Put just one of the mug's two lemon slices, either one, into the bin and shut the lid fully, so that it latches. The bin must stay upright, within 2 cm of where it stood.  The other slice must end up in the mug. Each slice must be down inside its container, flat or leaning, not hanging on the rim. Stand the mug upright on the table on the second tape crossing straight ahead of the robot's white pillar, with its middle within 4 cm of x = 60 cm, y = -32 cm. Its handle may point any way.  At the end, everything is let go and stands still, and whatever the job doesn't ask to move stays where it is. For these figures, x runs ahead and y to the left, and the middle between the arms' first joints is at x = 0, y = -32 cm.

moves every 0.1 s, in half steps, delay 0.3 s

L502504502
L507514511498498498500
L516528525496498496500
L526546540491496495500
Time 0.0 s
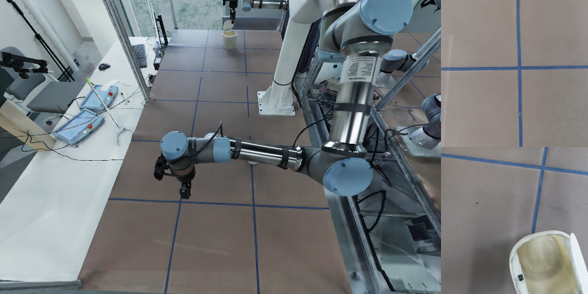C555 R524695723495600497488502599087 L466686324501600503506497600088

L540564556487496493500
L553580573483494494500
L567592588481492494500
L582600603479492494500
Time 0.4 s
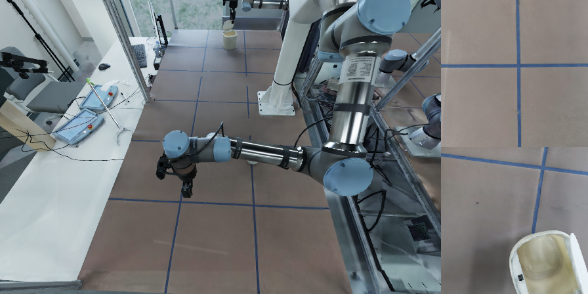C555 R524695723495600497488502599087 L469690327503600501504499600088

L595604613480490496500
L610604624480490498500
L621600631480490502500
L634592638482488504500
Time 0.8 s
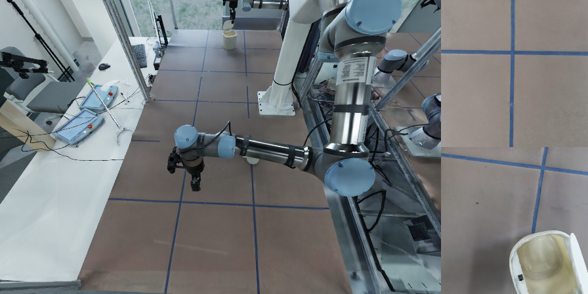C555 R524695723495600497488502599087 L476700337505600494502506600088

L642580643485488508500
L651568646489486509500
L655552650495486511500
L659538649499484512500
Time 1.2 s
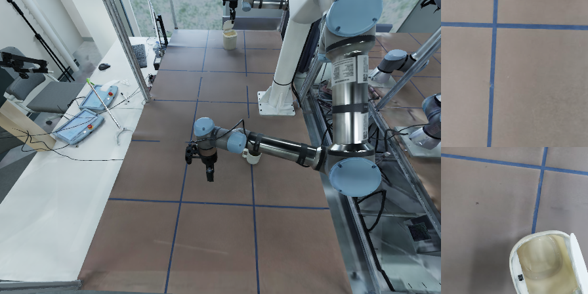C555 R524695723495600497488502599087 L492713354506599485497515599088

L661522649505484514500
L659506647509482511500
L656492642513482511500
L650480636517480508500
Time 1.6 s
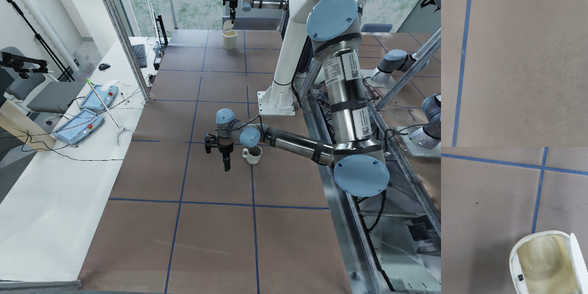C555 R524695723495600497488502599087 L510720372502598483490518598088

L643470629519480506500
L632462620520480504500
L619458609520480502500
L604456597518480500500
